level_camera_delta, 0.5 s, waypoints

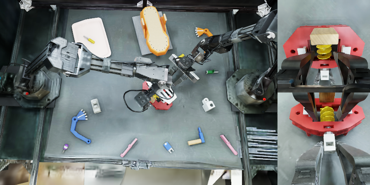R 140 904 302, -64 52 -57, -67 -2 74, 20. L 96 894 260, 1 100 2, -66 -1 75, 38. Camera 937, 1 96 28, 100 -1 0

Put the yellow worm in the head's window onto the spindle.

R499499499499500501480 L498471497499501501501
